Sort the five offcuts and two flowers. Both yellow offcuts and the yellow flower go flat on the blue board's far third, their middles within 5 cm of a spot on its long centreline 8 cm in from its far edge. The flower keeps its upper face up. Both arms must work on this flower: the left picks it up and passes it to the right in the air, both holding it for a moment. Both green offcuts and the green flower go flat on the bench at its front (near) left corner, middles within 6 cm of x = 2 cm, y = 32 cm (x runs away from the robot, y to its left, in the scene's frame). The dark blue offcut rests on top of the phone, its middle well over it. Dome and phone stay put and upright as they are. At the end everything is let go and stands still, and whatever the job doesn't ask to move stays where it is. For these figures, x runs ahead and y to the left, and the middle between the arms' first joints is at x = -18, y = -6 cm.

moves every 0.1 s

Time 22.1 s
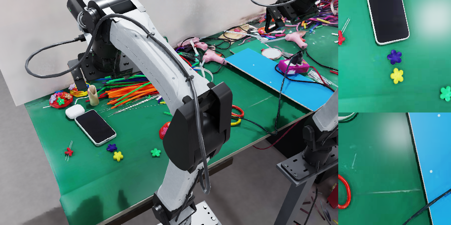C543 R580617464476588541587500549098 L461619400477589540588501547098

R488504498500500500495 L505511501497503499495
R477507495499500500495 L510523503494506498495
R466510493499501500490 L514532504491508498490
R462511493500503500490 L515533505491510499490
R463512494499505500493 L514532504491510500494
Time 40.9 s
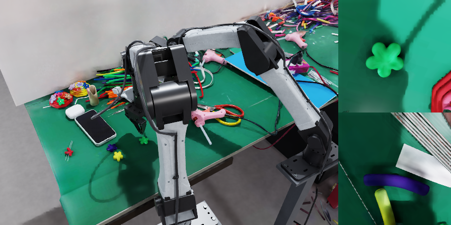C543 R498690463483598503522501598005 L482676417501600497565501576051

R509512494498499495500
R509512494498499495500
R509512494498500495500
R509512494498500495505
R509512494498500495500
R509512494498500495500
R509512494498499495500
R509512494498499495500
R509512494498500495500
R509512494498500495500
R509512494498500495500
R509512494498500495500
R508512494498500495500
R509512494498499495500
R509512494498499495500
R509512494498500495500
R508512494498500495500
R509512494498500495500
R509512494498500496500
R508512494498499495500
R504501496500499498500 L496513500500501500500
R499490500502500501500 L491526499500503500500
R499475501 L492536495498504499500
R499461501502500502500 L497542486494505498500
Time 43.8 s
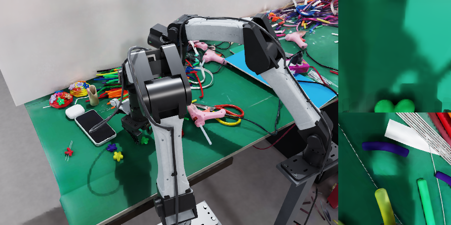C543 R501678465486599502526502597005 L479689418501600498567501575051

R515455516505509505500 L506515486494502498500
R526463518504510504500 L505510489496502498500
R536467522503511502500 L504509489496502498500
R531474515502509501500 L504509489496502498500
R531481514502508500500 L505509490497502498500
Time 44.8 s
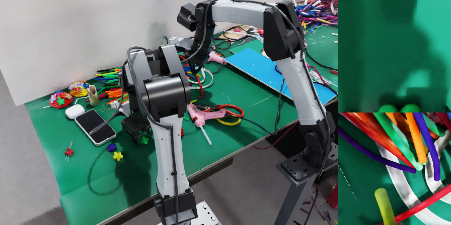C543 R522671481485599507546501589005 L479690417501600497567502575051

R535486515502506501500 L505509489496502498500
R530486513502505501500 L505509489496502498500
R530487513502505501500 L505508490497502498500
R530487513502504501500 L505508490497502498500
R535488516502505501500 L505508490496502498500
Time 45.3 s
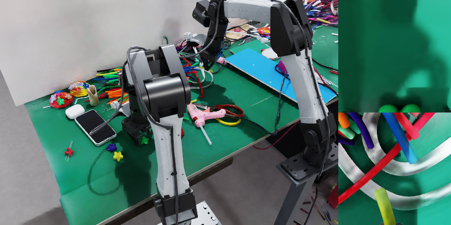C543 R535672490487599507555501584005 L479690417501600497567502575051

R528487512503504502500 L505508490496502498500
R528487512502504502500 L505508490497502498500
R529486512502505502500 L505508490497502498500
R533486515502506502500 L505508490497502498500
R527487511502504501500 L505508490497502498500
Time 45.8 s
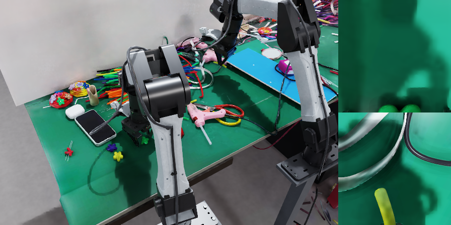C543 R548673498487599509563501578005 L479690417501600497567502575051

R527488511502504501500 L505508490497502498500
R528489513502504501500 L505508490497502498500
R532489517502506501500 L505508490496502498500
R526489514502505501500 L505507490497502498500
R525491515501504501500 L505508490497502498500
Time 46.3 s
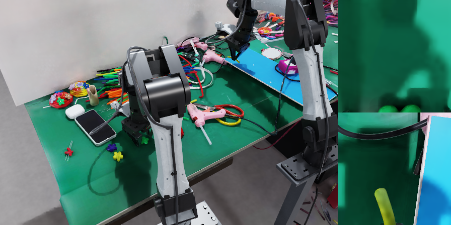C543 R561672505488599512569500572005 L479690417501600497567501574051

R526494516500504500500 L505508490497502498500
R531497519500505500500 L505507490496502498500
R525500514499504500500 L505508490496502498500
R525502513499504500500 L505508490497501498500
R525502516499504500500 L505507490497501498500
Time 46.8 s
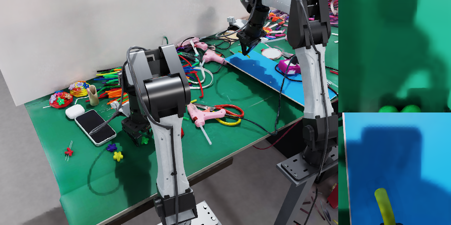C543 R572672513489598513575500566005 L479690417501600497567501574051

R528503517499504500500 L505507490496501498500
R523503513499503500500 L505508490496502498500
R514509507499502500500 L505508490497502498500
R505512505499501500500 L505508490497502498500
R502515504 L505507490496501498500
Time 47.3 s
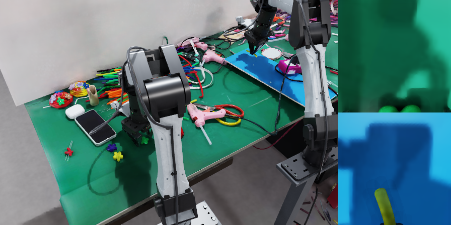C543 R580675519489599514578500562005 L479690417501600497567501574051

R503515503499501500500 L505507490496501498500
R502513501 L505508490497501498500
R501512498 L505508490497501498500
R499514496 L505507490496501498500
R499517494496500500500 L505508490496501498500
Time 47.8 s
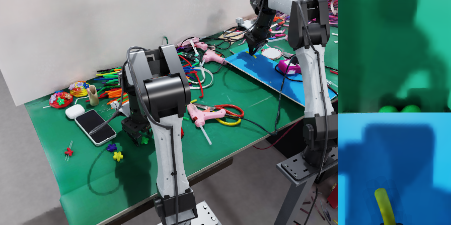C543 R581678522489598516579499562005 L479690417501600497567501574051

R499518493496500500500 L505508490497501498500
R499518493496500500500 L505507490497501498500
R499514493496500500500 L505508490496501498500
R499510492497500500500 L505508490496501498500
R499508492497500500500 L505508490496501498500
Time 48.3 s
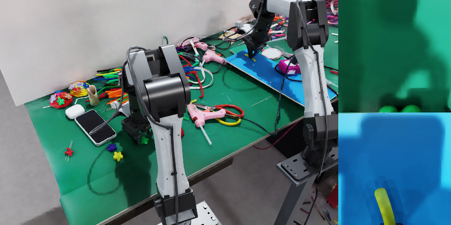C543 R581682522489598515579499562005 L479690417501600497567501574051

R499506492497500500500 L505507490497501498500
R499504493 L505507490497501498500
R499504493 L505508490496501498500
R499504493 L505508490496501498500
R499504493 L505508490497501498500
R499503494 L505507490497501498500
R499501496 L505508490496501498500
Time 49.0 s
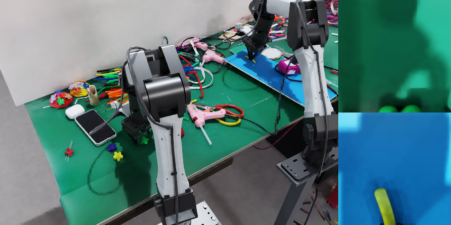C543 R581683521489599514579500562005 L479690417501600497567501574051

R499500497 L505508490496501498500
R499500497 L505508490496501498500
R499501497 L505508490497501498500
R499500497 L505508490497501498500
R499500497 L505507490496501498500
R499500497 L505507490496501498500
R499501497 L505508490497501498500
R499500497 L505508490497501498500
R499500497 L505507490496501498500
R499500497 L505508490496501498500
R499500497 L505508490497501498500
R499500497 L505508490497501498500
R499501497 L505507490496501498500
R499500497 L505508490496501498500
R499500497 L505508490497501498500
R499500497 L505507490497501498500
R499500497 L505507490496501498495
R499500497 L505508490496501498495
R499500497 L505507490497501499490
R499501497 L505507490496501499490
R500500498 L504507489496501499490
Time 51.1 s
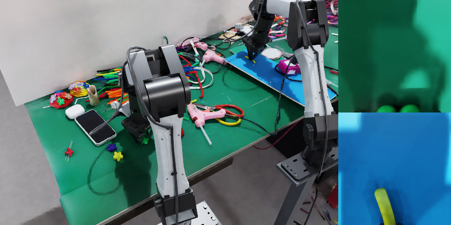C543 R581683520489599513579500562005 L479691417502600497567501574039

L504507490496501499490
L504507490496501499490
L504507490496501499490
L504507490496501499490
L504507490496501499495
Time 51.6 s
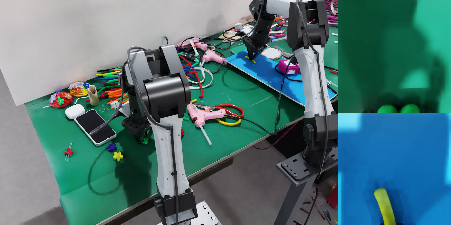C543 R581683520489599513579500562005 L479691417502600497567501574029

L504507490496501499495
L504507490496501499495
L504507490496501499505
L504507490496501499500
L504507490496501499500
L504507490496501499500
L504507490496501499500
L504507490496501499500
L504507490496501499500
L501498498500501500500
L499488506504501502500
L497473506505502502500
L496458507505502502500
L490450504506509502500
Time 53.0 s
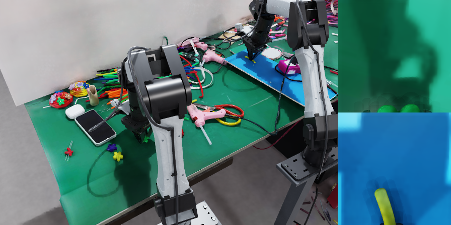C543 R581683520489599513579500562005 L479685416502600496568502573029

L484450501508515503500
L478464486506520502500
L475475478504523502500
L478483477503522501500
L481491472502523501500
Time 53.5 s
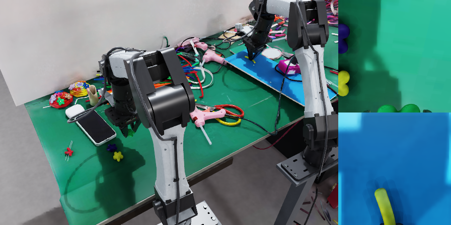C543 R581683520489599513579500562005 L469675410500600500580500560029

L482497466500523500500
L481499465500522500500
L480499465500524500500
L480500465501525500500
L481500467501525500500
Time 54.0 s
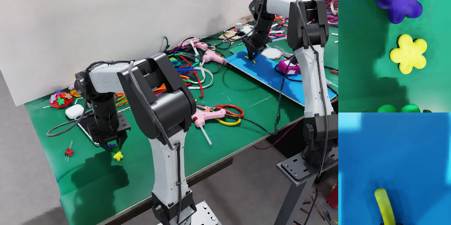C543 R581683520489599513579500562005 L459677394502600497591499541029

L480500469501525500500
L479500469502525501500
L479500469502524501500
L479502469501524501500
L480504472501524501500
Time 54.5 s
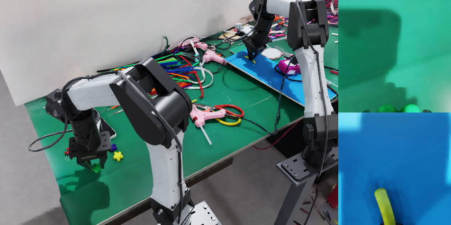C543 R581683520489599513579500562005 L450678382503600497598498522029

L483505475501523501500
L490512482501519500500
L496517490501515500500
L501520494500512499500
L503516496500508498500
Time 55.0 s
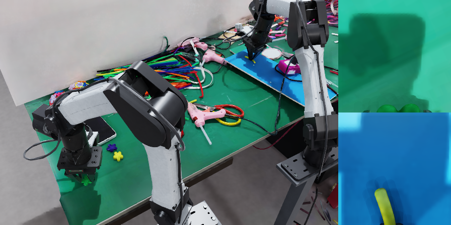C543 R581683520489599513579500562005 L444683375499600498600501503029

L503513497500505498500
L503512499500503498500
L504512500500503498500
L504512500
L504512500
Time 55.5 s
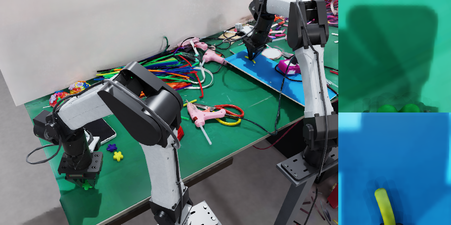C543 R581683520489599513579500562005 L444687374500600498600500499029

L504512500
L504509500
L504506500
L504503500
L504503500
L504503500
L504503500
L504503500
L503503500
L503502500
L503502501
L503502501
L503502501
L503502501
L503502500
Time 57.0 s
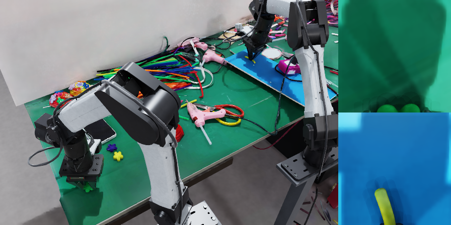C543 R581683520489599513579500562005 L444689374501600497600499499029

L503502500
L502502501
L501501501
L502501501
L502501501
L502501501
L502501501
L502501501
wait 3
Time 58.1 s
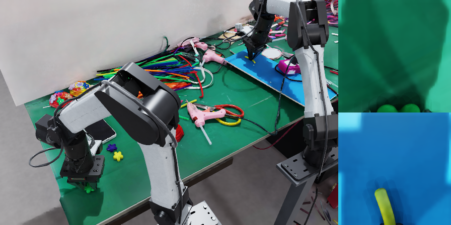C543 R581683520489599513579500562005 L445690374501600497600499498029

L500500502501500500518
L500500501501500500518
L500500501500500500511
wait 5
L495493503502500503500
L489486506503500506500
L491471508503498506500
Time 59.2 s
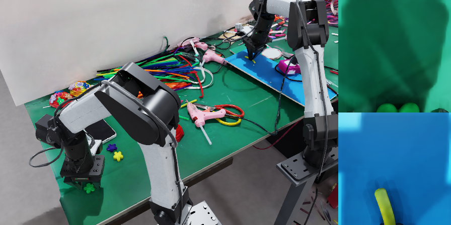C543 R581683520489599513579500562005 L445690374501600498600499498047

L494456509503497505500
L502448515503489506500
L510451522504483507500
L519463528503479505495
L521472531503477505495
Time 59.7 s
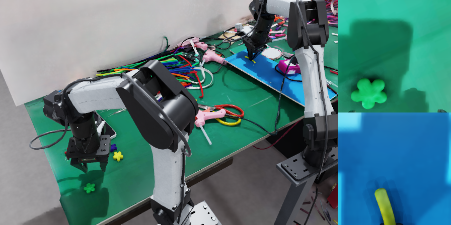C543 R581683520489599513579500562005 L451676380500600498600500509044

L520477531502477504500
L520481531502476504500
L519482533502476505500
L520484534502476504500
L520485535502476504495
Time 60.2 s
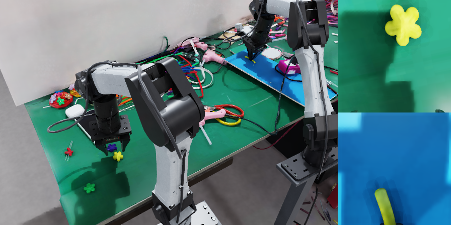C543 R581683520489599513579500562005 L463673393500600498596500530041

L520488535502475503495
L521491534501475502500
L522492533500475502500
L522491535501475502500
L521491534501476502500
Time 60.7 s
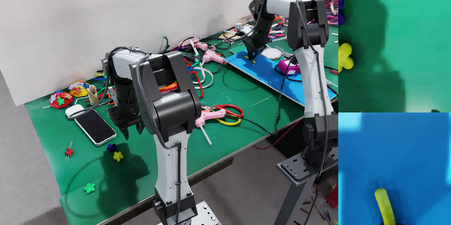C543 R581683520489599513579500562005 L474672407500600497586501551038

L522491534501475502495
L523491535501475502495
L523491535501476502500
L523492535501476501500
L523492536501476501500
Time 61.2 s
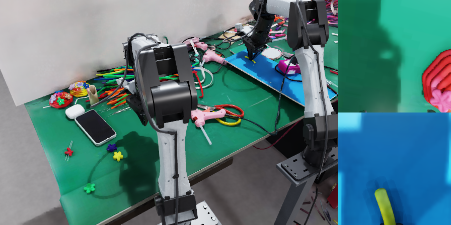C543 R581683520489599513579500562005 L485671420501600496572502569033

L524492536501477501500
L525493536502477501495
L526493536502477501495
L526494534501478501500
L517494524501483501500
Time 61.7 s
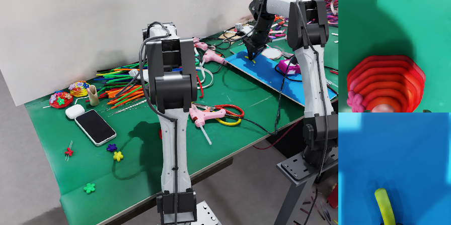C543 R581683520489599513579500562005 L496671434501600496555503584029

L514498521501485501500
L512500519501486501500
L513502520502488501500
L513502517501489501500
L510499515501491501500
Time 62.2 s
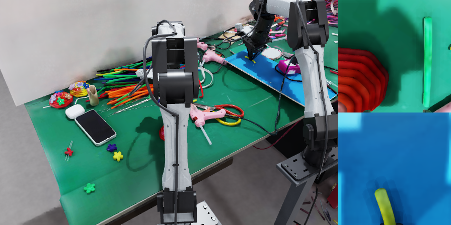C543 R581683520489599513579500562005 L501673440502600496544503590029

L507500513502493501500
L505501510502495501500
L504502508501497501500
L504503509
L504504510
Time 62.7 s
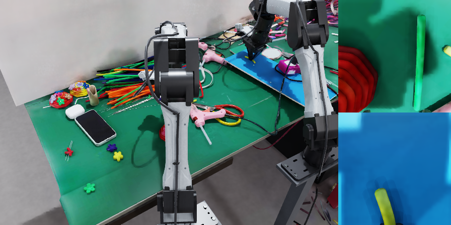C543 R581683520489599513579500562005 L503676441502600494540504592029

L504503511503498501500
L503499510503499501500
L502498507
L502498506
L501498506
L501497506
L501497506
L501497506
L501497506
L501497506
L501497506
L501497506
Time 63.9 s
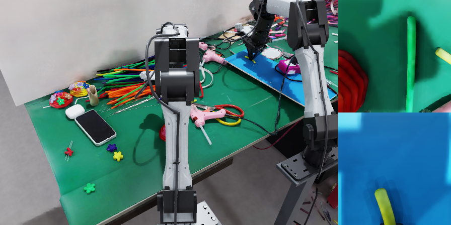C543 R581683520489599513579500562005 L504676443502600496539503592029

L501497505
L500498503
L499499502
L499499502
L499499502
L499499501
L499499501
L498499501
L498499501
L498499501
L499499501
L498499501
L498499501
L499499501
L502512503500500501495
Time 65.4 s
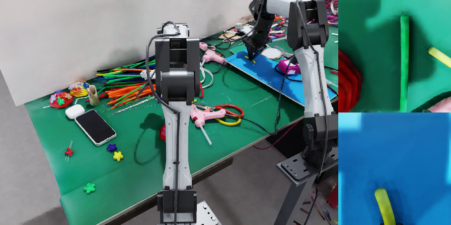C543 R581683520489599513579500562005 L504676444502600497539502592028

L504523505500500501495
L504524501
L503527493496500501500
L501526492496500501500
L500526492496500501500
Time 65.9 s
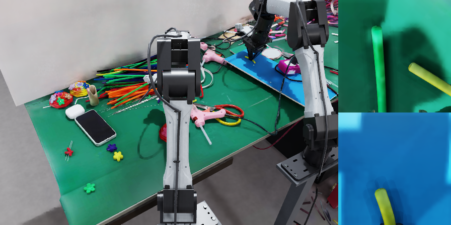C543 R581683520489599513579500562005 L506684448502600500539499592024

L500521491496500501500
L499518489496500501500
L499516489496500501500
L499516488495500501500
L499516488495500501500
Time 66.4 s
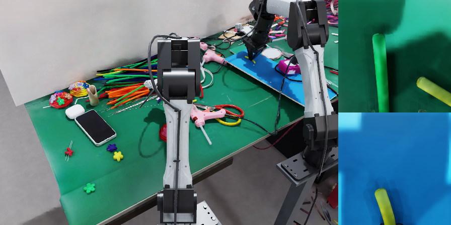C543 R581683520489599513579500562005 L506688447502600498539501592024

L499517488495500501500
L499516487495500501500
L499514488495500501500
L499511489496500501500
L499509491496500501500
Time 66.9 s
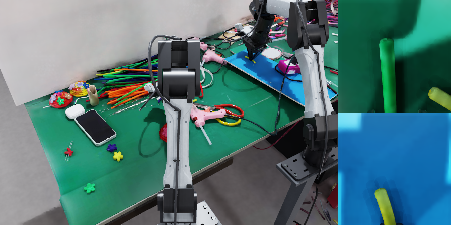C543 R581683520489599513579500562005 L506691446502600496539503592024

L499509491496500501500
L499509491497500501500
L499509491497500501500
L499509491496500501500
L499509491496500501500
L499509491497500501500
R500500500500500500519 L499509491497500501495
R500500500500500500519 L499509491496500501495
R500500499500500500511 L499509490496500501490
R499501499 L498509489496500501490
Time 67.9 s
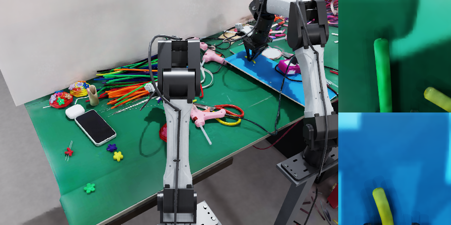C543 R581683520490599513579500561022 L506691446502600497539502592016

L498509489496500501492
L498509489496500501495
L498508488495500501495
L498509488495500501500
L498508489495500501500
L498508489496500501500
L498508490496500501505
L498508489496500501500
L498508488495500501500
L498508488495500501500
L498508489496500501500
L498508489496500501500
L498508488495500501500
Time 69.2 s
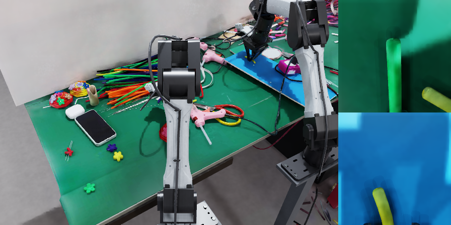C543 R581683520490599513579500561022 L506691446502600497540501592003

L498509488495500501500
L498509489496500501500
L498508489496500501500
L498509488495500501500
L498509488495500501500
L498508488495500501500
L498508489495500501500
L498509489496500501500
L498508490496500501500
L498509488495500501500
L498509488495500501500
L498509489496500501500
L498508489496500501500
L498508488495500501500
L498509488495500501500
L498509489495500501500
L498508489496500501500
L498508489496500501500
R499490502501500500500 L498498495499500501500
R499478505504500501500 L498487501503500501500
R498462505504500501500 L497471501503500501500
R496446505505500501500 L497455502504500501500
R490445509509495502500 L493445499505500501500
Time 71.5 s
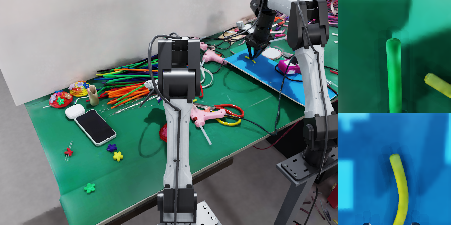C543 R581677517490599508579503561022 L506686446502600495540503592003

R486456507510491503500 L489441495507500501500
R482465498508486503500 L486441490506501501500
R483468500508488503500 L488455493505501501500
R480470495508486503500 L481468485505501501500
R477475488507484503500 L475477474503501501500
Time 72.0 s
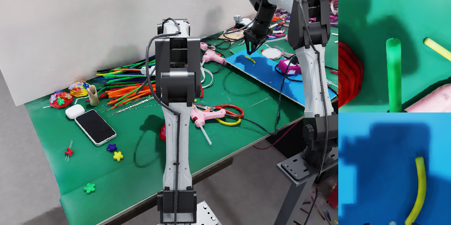C543 R577672514487599509571504570022 L503672442502600499539500592003

R473477484506482503500 L470480462
R476477492507485503500 L476485470
R475478492508485504500 L478491469501503501500
R473481489508485504500 L477496464501503501500
R469481483507483503500 L472497458500503501500
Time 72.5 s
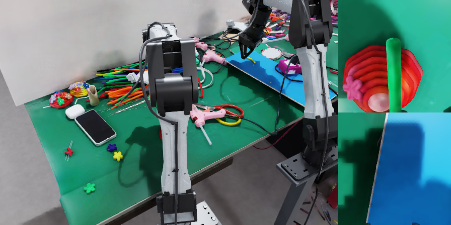C543 R569672507483598505558506581022 L494669430502600498539501592003

R473480489507486503500 L478494469501503501500
R474480491507486504500 L479495469502503501500
R475481491507485504500 L478498466501503501500
R471482486507482504500 L473498458
R475482491507485504500 L480497469501503501500
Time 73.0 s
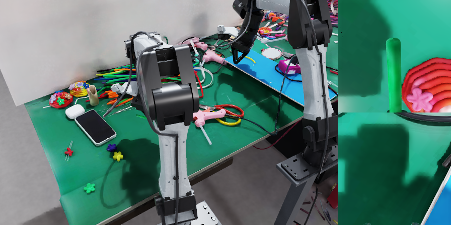C543 R560672499480598502543507590022 L485669418503600498538501592003

R474481491507485505500 L481498468501504501500
R474482490507485505500 L479500465501504501500
R470483486507482505500 L474500458500504501500
R474482490507485505500 L481498469501504501500
R475482491507485505500 L482499469501505501500
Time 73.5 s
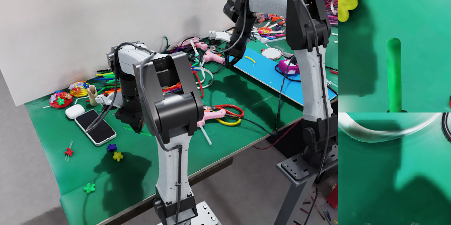C543 R552672492477597498526508596022 L476669406503600498539500592003

R474483490507485505500 L481501465500505501500
R470483486507482506500 L477502458500504500500
R474483489507485505500 L483500468501504501500
R474482490507485506500 L484501468501505501500
R473483489507485506500 L482501466500505501500
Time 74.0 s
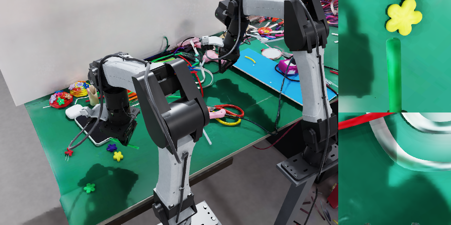C543 R545672485476597494509508599022 L468670394503600499539500592003

R470483485506482506500 L478502459500504500500
R474483489506485505500 L485502469500505500500
R475483489506485506500 L486502468500506500500
R474484487505485506500 L485502465500506501500
R470485483505483506500 L481502459500505501500
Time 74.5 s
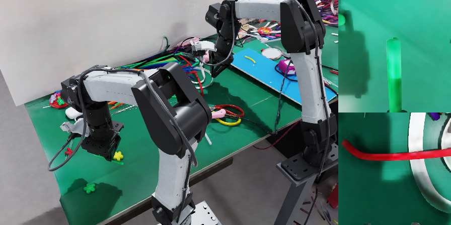C543 R536672479474596491491507599022 L458670382504600499538500592003

R474484487505486506500 L487502469500506501500
R474485487505485506500 L486503470500506501500
R474486486504484505500 L484505466500506501500
R470487482504482506500 L481506460499505500500
R474487488504485506500 L489506470499506500500
